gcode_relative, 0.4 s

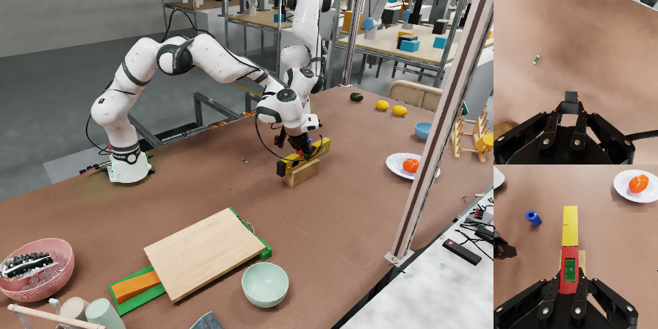R 466 80 107, -3 43 -90, 100 6 -1, 33. L 261 139 81, -22 -15 -96, -51 86 -2, 34. Camera 1270 -850 857, -67 51 -55, 61 79 -1

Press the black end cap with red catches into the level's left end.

T1 G91 G1 X0.0 Y0.0 Z0.0 A0.0 B0.0 C0.0 S0.3
T2 G91 G1 X0.1 Y0.0 Z-1.3 A0.0 B0.0 C0.0 S0.0
